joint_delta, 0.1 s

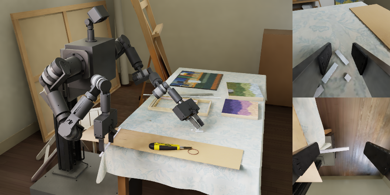R joints 134 -67 62 115 57 -136 -125, 287 -415 65, -2 1 -100, -2 -100 -1, 86. L joints -131 -112 151 -41 15 44 -56, 657 11 41, 74 -27 -62, -34 -94 0, 37. Camera 951 -1677 823, -32 88 -34, 94 34 0

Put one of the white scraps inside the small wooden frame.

L500495499515503491496501
